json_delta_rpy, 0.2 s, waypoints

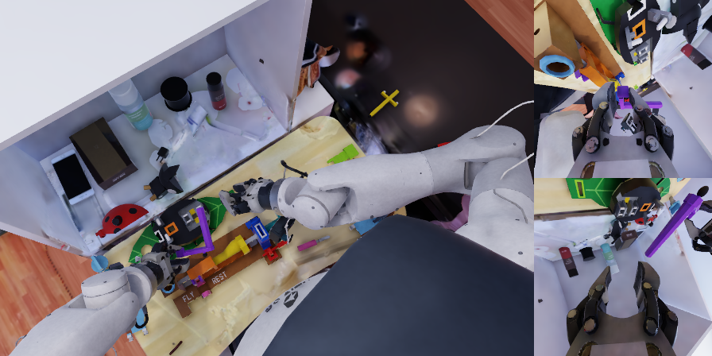R 389 -40 204, 58 49 -65, -32 87 37, 40. L 356 129 147, 22 -51 -83, 85 -32 42, 20. Camera 131 39 1150, 25 -17 -95, -57 -82 0

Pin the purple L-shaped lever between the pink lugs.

{"right": {"position": {"x": 15.6, "y": 12.2, "z": -13.6}, "rotation": {"roll": 2.0, "pitch": 0.5, "yaw": -3.5}, "grip": 0.33}, "left": {"position": {"x": 33.9, "y": -35.6, "z": -7.1}, "rotation": {"roll": -6.0, "pitch": -1.1, "yaw": 13.4}, "grip": 0.00}}
